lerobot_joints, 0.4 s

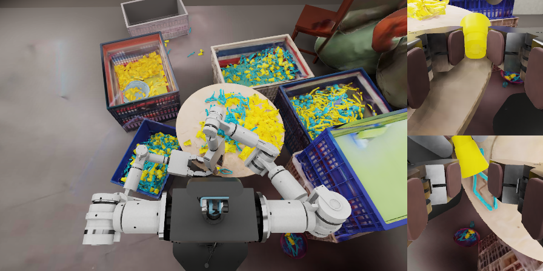R joints 163 -114 31 60 -125 120 14, 339 -51 66, -4 -13 -99, 84 -55 4, 40. L joints -92 -89 102 -90 -81 87 86, 341 -18 19, -14 -97 -17, -99 14 0, 31. Camera -102 27 1354, 46 1 -89, 0 -100 -1
{"right_j1.pos": 163.2, "right_j2.pos": -114.2, "right_j3.pos": 31.1, "right_j4.pos": 59.8, "right_j5.pos": -124.9, "right_j6.pos": 120.3, "right_j7.pos": 13.8, "right_grip.pos": 40, "left_j1.pos": -92.1, "left_j2.pos": -89.0, "left_j3.pos": 102.1, "left_j4.pos": -89.9, "left_j5.pos": -81.1, "left_j6.pos": 86.7, "left_j7.pos": 86.1, "left_grip.pos": 30}

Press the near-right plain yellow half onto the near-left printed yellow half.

{"right_j1.pos": 157.1, "right_j2.pos": -112.9, "right_j3.pos": 38.7, "right_j4.pos": 66.4, "right_j5.pos": -132.7, "right_j6.pos": 122.7, "right_j7.pos": 46.1, "right_grip.pos": 28, "left_j1.pos": -92.1, "left_j2.pos": -89.1, "left_j3.pos": 102.2, "left_j4.pos": -89.9, "left_j5.pos": -80.9, "left_j6.pos": 86.6, "left_j7.pos": 86.1, "left_grip.pos": 29}
